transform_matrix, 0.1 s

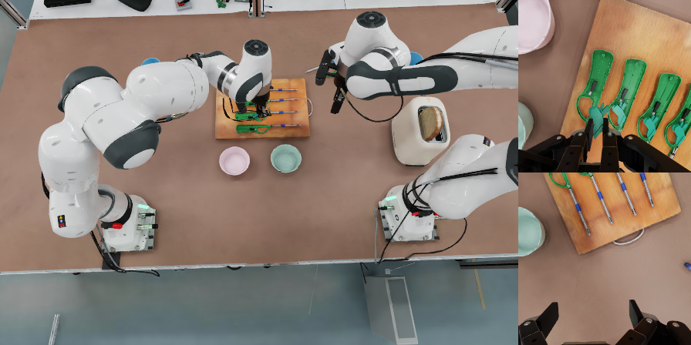R 338 -263 202, -3 1 -100, 93 -37 -3, 88. L 365 11 103, -1 -1 -100, 95 31 -1, 16. Camera -230 25 1098, 33 0 -94, -4 -100 -1
right matrix: 0.371 0.928 -0.026 0.338 0.929 -0.371 0.007 -0.263 -0.003 -0.026 -1.000 0.202; gripper: 0.088
left matrix: -0.312 0.950 -0.007 0.365 0.950 0.312 -0.010 0.011 -0.007 -0.010 -1.000 0.103; gripper: 0.016

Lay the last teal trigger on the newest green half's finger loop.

right matrix: 0.387 0.922 -0.003 0.339 0.922 -0.387 -0.002 -0.270 -0.003 -0.002 -1.000 0.208; gripper: 0.089
left matrix: -0.464 0.886 -0.001 0.345 0.886 0.464 0.001 0.002 0.001 -0.001 -1.000 0.067; gripper: 0.000
